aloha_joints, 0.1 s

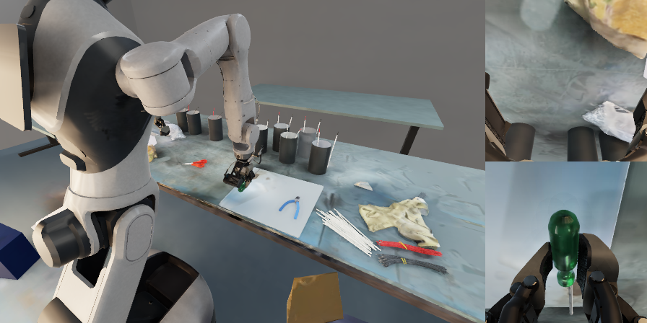R joints -151 94 84 -106 -87 5 -3, 317 -251 40, 0 1 -100, 0 100 1, 23. L joints -35 -42 66 -101 134 -25 35, 370 340 136, 0 0 -100, -8 100 0, 120. Camera -315 -642 592, 73 46 -50, 52 -85 -1
[-0.611, -0.738, 1.144, -1.757, 2.332, -0.433, 0.610, 1.00, -2.636, 1.639, 1.463, -1.848, -1.510, 0.092, -0.059, 0.19]

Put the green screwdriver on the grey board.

[-0.611, -0.738, 1.144, -1.757, 2.332, -0.433, 0.610, 1.00, -2.695, 1.634, 1.455, -1.806, -1.517, 0.091, -0.044, 0.02]
